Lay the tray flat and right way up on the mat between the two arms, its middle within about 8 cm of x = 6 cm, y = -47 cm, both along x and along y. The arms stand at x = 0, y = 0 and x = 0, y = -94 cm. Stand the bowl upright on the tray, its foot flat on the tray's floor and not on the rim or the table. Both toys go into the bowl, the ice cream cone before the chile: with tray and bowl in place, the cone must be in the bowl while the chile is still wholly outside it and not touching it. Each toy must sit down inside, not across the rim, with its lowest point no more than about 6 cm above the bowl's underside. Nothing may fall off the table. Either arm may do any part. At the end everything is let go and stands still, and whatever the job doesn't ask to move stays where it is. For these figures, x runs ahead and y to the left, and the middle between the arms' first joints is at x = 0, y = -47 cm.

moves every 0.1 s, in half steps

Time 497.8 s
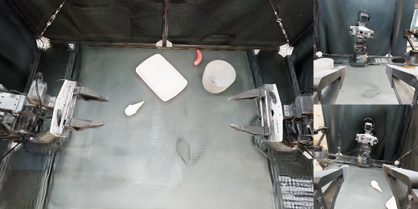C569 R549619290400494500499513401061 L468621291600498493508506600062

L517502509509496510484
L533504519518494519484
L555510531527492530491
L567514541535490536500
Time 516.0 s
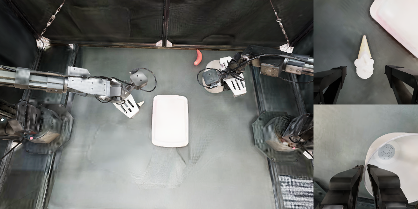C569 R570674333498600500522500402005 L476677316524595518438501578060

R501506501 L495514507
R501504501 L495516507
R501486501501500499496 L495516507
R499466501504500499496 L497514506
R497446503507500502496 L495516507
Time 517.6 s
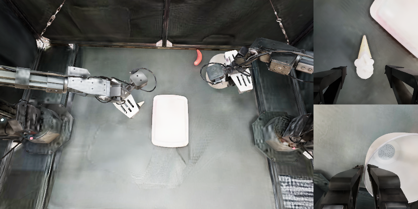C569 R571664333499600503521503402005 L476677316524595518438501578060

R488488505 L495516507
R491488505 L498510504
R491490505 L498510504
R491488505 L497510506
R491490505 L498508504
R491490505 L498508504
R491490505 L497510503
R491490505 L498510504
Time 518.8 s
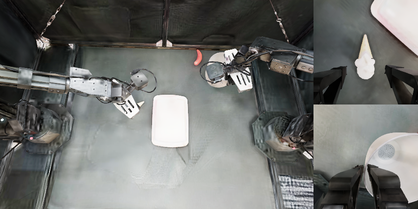C569 R570663334498600504521504402005 L476678317523596518438500578060

L498504504
L498506504
L497506503
L498506504
L498506504
L498504504
L498506504
L498506504
R480500481500490500496 L498504504
R457500461499482499496 L498504504
R428502436500470497496 L498506504
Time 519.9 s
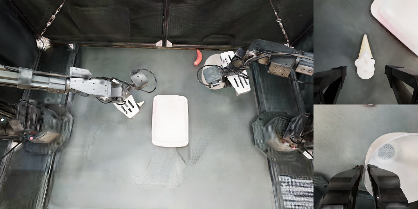C569 R565662330497600505528506404005 L476678317523596518438500578060

R415508421499464496496 L498504504
R404510409499460496496 L498504504
R398508403497456494496 L498506504
R394508402499456496496 L498504504
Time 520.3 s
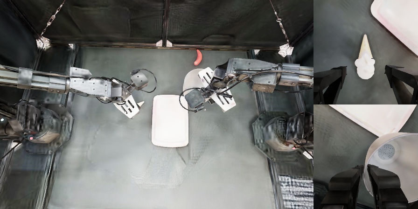C569 R550662316497600504548505412005 L476678317523596518438500578060

R394512402500456494496 L498506504
R408520416500462494496 L498506504
R420528427499466496496 L498506504
R444538451499476496496 L498504504
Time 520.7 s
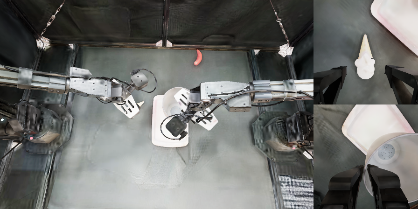C569 R531665300499600503569503427005 L476678317523596518438500578060

R461544463500482497496 L498504504
R480542481499490499496 L498504504
R490538492500494500496 L498504504
R499528499 L500504503
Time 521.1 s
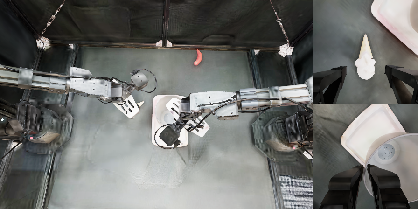C569 R526671296497600503572504431005 L476679317523596518438500578060

R507524502 L499504501
R511518501500498494530 L497504503
R511516501500498494530 L499504501
R511512501499498496522 L498502504
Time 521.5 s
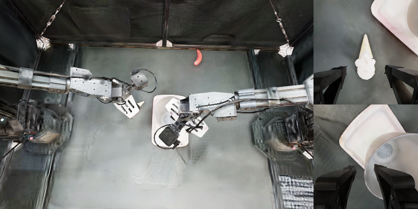C569 R526672296497600503572504431032 L476679317522596518438500578060

R510510499 L498502504
R511510501 L498502504
R511510501
R510484499
R511460501 L499504501
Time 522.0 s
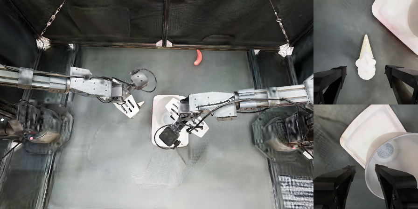C569 R526671296499600503573503431033 L476679317522596518438500578060

R512434516502496496500
R511416533501494499500
R521420568506490497518
R528428596507488496518
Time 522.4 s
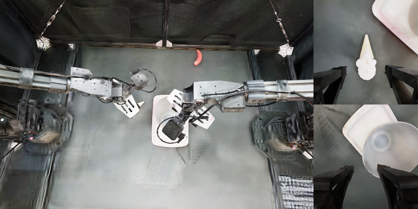C569 R529659302501600505577503436046 L476679317522596518438499578060

R538454625509486495511
R546476642510484493500
R551500651512482492500
R552514653512482492500
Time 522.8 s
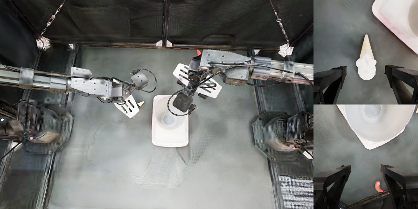C569 R535656326503599512584504446051 L476679317522596518438499578060

R554530648513480491500
R557544648512480489500
R558554647510480488500
R560558646510480488500
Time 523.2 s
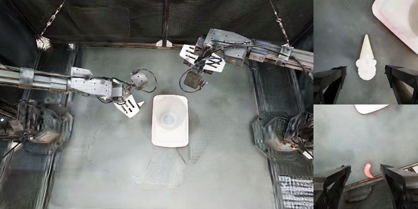C569 R542660352504598521591505459051 L476679317522596518438499578060

R560560643510480488500
R558560641510480488500
R554568624508484488500
R544568608508486490500
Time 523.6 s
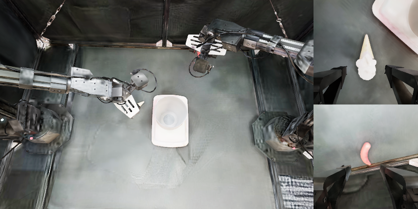C569 R550671375506596528595502470051 L476679317522596518438499578060

R532566579506490495500
R524562556504492496500
R517552528502496496500
R515542511
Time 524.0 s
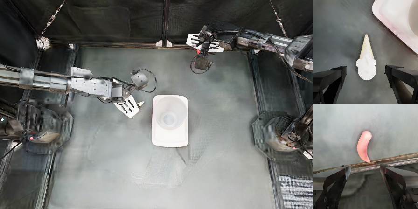C569 R552679384506595532597503475051 L476679317522596518438499578060

R516530499
R517522498
R517514498
R519514497496502496500
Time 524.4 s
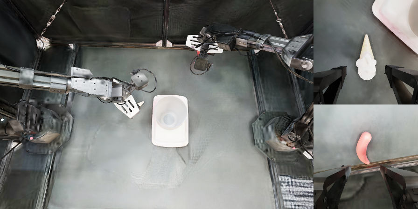C569 R552681385506595532597503475051 L476679317522596518438499578060

R519514497
R516514496
R519514497
R517512498
R517510498
R517510498
R516510496
R517510498
R516510496
R514510498
R514510498
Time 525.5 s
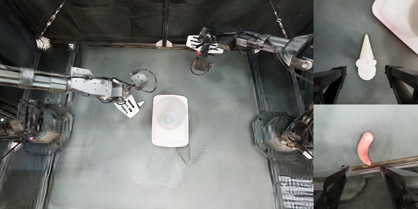C569 R552681385506595532597502475051 L476679317522596518438499578060

R511508498
R509506498
R507506496
R506506497
R506506497
R507506499
R506506497
R506506497
R506506497
R506506497
R506506497 L500516500
R506504497 L499532501
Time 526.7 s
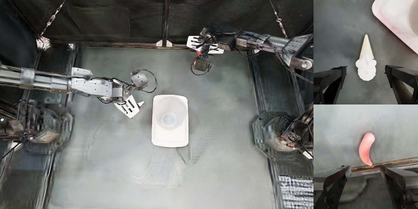C569 R553682384507595531597501475051 L476680317522596518438499578060

R504502499 L497550500
R504502499 L497556500
L499550501
L497544500
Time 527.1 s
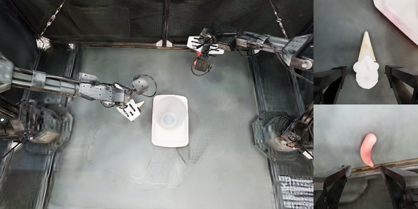C569 R554682384507595531597501474051 L476689317522596518438499578060

L497528500
L497518500
L499510501500500500460
L497506500499500501460
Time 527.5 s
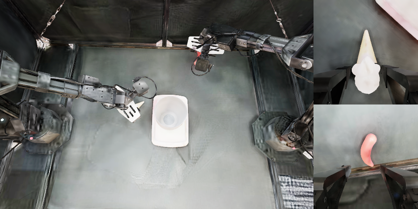C569 R554682384507595531597501474051 L476692317522596518438499579041

L497502500500500500460
L499502501500498500466
L497502500500498500467
L497502500500498500467
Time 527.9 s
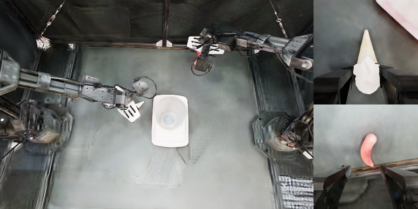C569 R554682384507595531597501474051 L476692317522596519438499578033

L496502501500500500467
L497480500
L499458501
L500428500
